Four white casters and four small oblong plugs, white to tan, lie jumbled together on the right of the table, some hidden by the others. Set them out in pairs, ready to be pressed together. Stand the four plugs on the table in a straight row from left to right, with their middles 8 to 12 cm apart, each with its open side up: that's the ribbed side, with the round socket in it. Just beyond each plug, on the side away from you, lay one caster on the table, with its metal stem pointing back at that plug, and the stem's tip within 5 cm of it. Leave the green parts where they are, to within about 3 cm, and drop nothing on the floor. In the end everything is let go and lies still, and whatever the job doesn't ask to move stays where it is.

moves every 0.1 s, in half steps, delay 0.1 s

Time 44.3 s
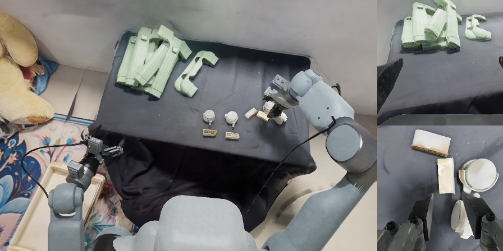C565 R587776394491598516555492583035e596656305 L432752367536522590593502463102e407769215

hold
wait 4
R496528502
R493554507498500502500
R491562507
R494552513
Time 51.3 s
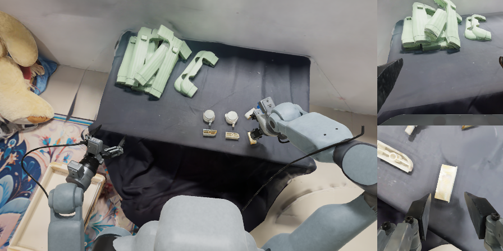C565 R570777370490597521586498551043e599643290 L432752367536522590593502463102e407769215

R511502507506468513500e517508494
R511504505506466515506e508506501
R514504502506466513500
R515504506506466513506
R513504506504466514500
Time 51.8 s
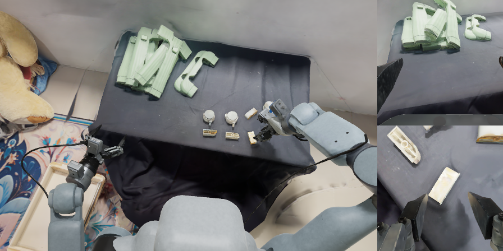C565 R572777371471594520565504576050e605648289 L432752367536522590593502463102e407769215

R515504508504466514506
R515504508506466513500
R513504508506466513506
R511502509506466513500e528546517
R513502510506466513506e527550519
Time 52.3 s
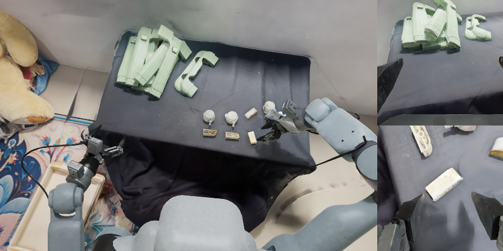C565 R574779371454588511536507593059e611657292 L432752367536522590593502463102e407769215

R511502511506466515500
R511504511508464515506
R513504510508464513500
R515504510506466513506
R516502512506466513505
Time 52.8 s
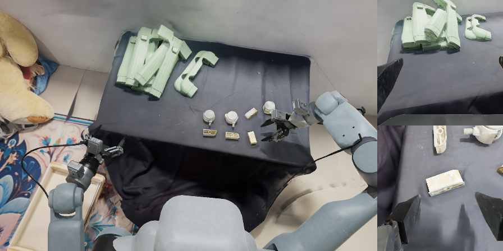C565 R576779372441581498503505600066e614669299 L432752367536522590593502463102e407769215

R514504512508466513506
R512504513508466513500
R509504511505480505500
R507502509
Re504508498
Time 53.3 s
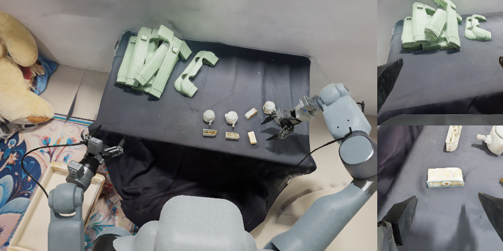C565 R579780374436576488482500598072e613680306 L432752367536522590593502463102e407769215

Re506508497
R496498501
hold
hold
hold
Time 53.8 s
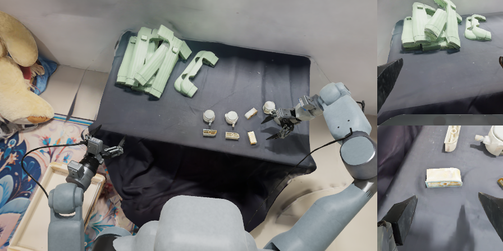C565 R578780374436576488481500598072e614681306 L432752367536522590593502463102e407769215

hold
R481522494501500504500
R464544490501500506500
R458552485
R460542489
R477522493e510518497
R487514494e515518492
